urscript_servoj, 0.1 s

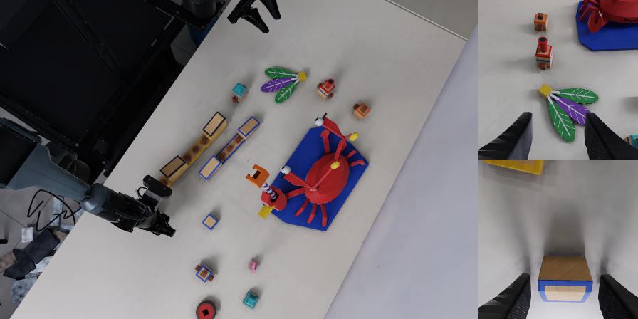R joints 7 99 -36 1 32 -89, 235 -286 20, 1 0 -100, 100 4 1, 50. L joints -5 38 -26 -7 31 7, 232 279 204, 77 -7 -64, -11 -99 -1, 42. Camera 453 -195 964, -12 18 -98, 84 55 0
servoj([0.1183, 1.7366, -0.6352, 0.0253, 0.5667, -1.5530]) # right
rq_move(126) # right
servoj([-0.0865, 0.6643, -0.4527, -0.1170, 0.5385, 0.1306]) # left
rq_move(146) # left

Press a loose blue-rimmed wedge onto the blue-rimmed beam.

servoj([0.1276, 1.7479, -0.6315, 0.0256, 0.5555, -1.5530]) # right
rq_move(135) # right
rq_move(143) # left
